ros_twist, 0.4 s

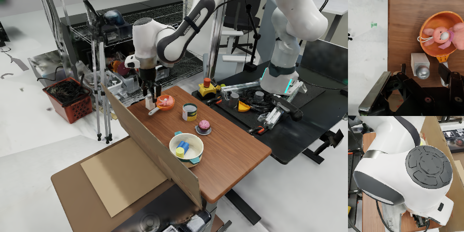R 622 -232 58, 0 0 -100, -17 99 0, 67. Camera 984 508 655, -42 -63 -66, -83 56 0

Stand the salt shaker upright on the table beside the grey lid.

twist: {linear: {x: 0.000, y: -0.001, z: 0.000}, angular: {x: 0.00, y: 0.00, z: 0.00}}
gripper: {position: 0.066}
